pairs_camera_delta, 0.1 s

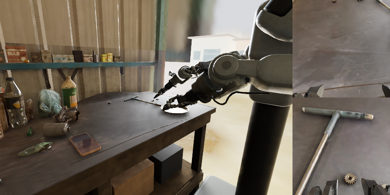R 75 -3 1247, -67 59 45, 39 -23 89, 37. L 109 45 657, -42 39 82, 86 -10 50, 89. Camera 355, 1 -97 -26

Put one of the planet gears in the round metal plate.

R: position x=-18 y=+11 z=+12 rotation rx=+0.0 ry=+0.2 rz=-0.2 grip=+1
